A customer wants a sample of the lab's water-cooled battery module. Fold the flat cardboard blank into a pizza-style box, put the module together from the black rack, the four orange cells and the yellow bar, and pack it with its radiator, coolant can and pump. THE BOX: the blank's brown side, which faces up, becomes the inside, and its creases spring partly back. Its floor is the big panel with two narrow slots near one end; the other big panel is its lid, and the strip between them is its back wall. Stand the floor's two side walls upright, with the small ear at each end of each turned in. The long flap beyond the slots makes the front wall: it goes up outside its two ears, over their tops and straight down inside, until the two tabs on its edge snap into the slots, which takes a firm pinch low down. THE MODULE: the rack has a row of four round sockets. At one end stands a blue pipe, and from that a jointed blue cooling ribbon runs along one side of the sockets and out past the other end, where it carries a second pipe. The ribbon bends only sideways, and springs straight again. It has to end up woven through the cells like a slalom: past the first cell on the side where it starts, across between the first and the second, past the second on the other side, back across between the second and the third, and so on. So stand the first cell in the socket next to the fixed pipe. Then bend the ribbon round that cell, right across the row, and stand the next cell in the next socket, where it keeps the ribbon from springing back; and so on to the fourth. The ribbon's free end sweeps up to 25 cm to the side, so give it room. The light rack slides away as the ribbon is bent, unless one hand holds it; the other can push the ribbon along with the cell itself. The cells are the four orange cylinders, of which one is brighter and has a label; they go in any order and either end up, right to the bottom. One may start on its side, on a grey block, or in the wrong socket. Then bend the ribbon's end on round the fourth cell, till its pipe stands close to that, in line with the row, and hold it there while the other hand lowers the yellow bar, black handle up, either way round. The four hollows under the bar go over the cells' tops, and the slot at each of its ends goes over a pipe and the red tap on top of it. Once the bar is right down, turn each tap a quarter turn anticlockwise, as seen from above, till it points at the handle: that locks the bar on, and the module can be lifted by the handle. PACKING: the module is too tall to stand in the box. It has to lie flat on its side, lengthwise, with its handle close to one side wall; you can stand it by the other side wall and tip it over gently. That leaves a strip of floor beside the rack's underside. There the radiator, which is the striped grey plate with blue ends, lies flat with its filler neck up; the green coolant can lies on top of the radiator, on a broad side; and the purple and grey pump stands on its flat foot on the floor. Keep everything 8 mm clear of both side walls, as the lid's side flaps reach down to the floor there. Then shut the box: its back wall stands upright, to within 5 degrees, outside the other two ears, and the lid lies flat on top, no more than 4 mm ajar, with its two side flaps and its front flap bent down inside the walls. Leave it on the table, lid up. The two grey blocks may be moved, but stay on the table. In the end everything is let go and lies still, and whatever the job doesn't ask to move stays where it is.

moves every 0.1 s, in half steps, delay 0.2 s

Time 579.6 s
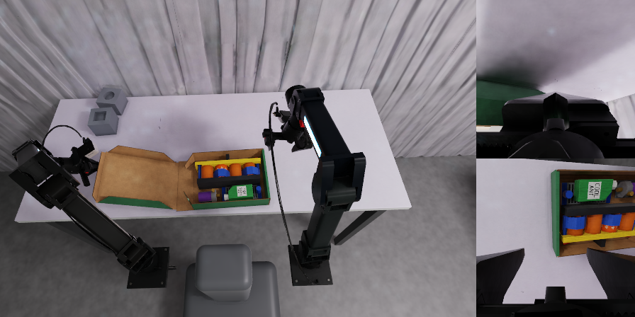C560 R531696371480598498402480496080 L376722371561569539448497586000

L590416505505508488500
L592422506505508488500
L584438505505506488500
L576452505505504490500
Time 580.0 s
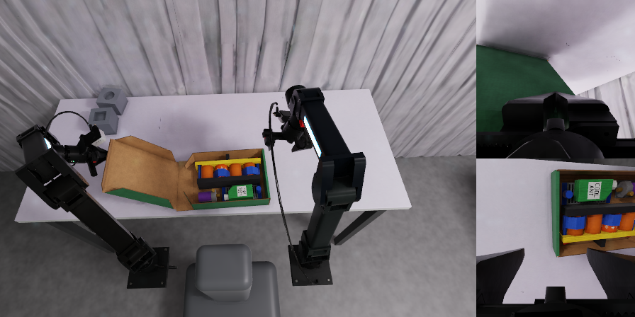C560 R531696371480598498402480496080 L392705373568563538453498588000

L570462504504504492500
L542476505504502496500
L544478505504502494500
L556478503504502492500
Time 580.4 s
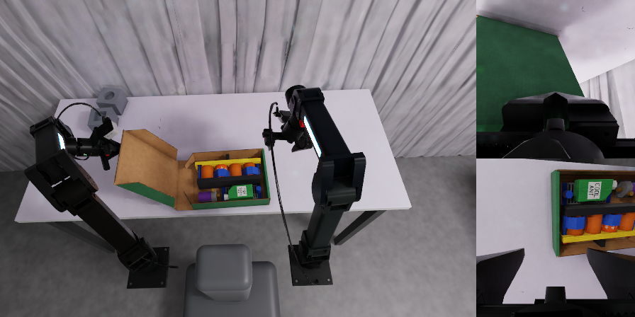C560 R531696371480598498402480496080 L406696373573558536457499590000

L570470506508504493500
L572478506508506493500
L574486503506506492500
L564492502506504492500
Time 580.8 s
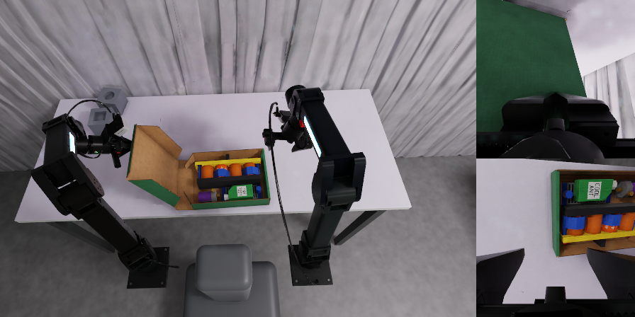C560 R531696371480598498402480496080 L418693373577554535459499591000

L562494502506504492500
L568496502506506494500
L558496502506504494500
L556504503506504496500
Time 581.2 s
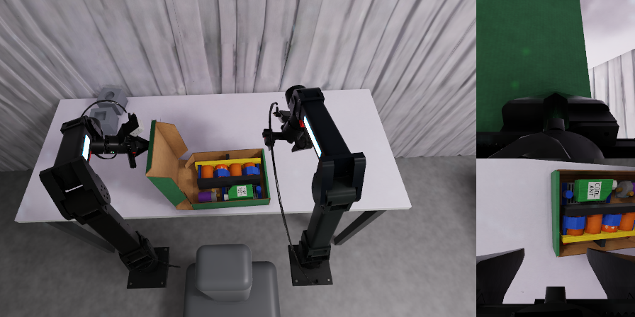C560 R531696371480598498402480496080 L431692373581549532463500593000

L562516502506506498500
L544510503506504498500
L540512504506502500500
L550520503506504500500
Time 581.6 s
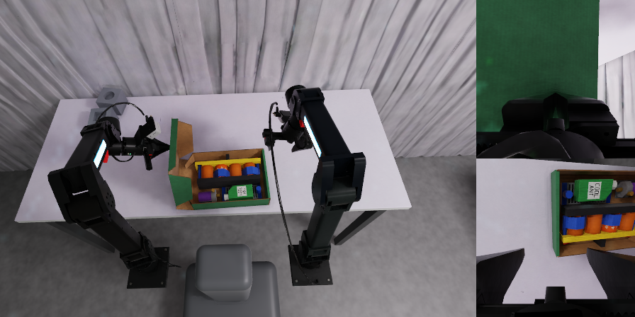C560 R531696371480598498402480496080 L443694372584547529467500595000

L544536499506508500500
L522548499506506502500
L488556497506506502500
L466556496508506502500
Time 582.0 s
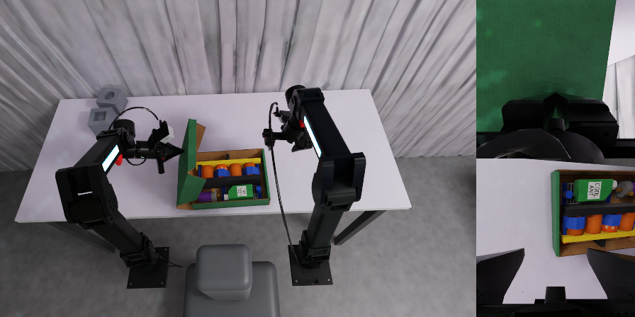C560 R531696371480598498402480496080 L452700370585546525471501596000

L454558491508506502500
L472534492508506500500
L474534492508506500500
L466546492508506502500
